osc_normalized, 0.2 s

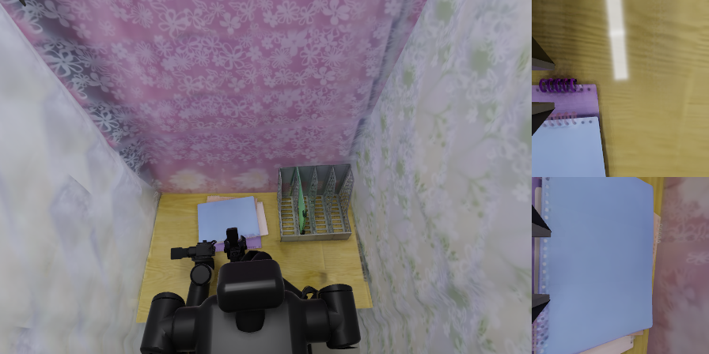R 403 88 64, 74 10 -67, 12 -99 -1, 54. L 355 214 56, 31 6 -95, 95 2 31, 31. Camera -82 -35 1349, 54 -3 -84, -5 -100 0

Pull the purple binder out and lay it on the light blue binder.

[0.007, 0.022, -0.019, 0.000, 0.000, 0.000, -0.01, 0.003, -0.002, -0.015, -0.004, 0.008, 0.017, 0.42]
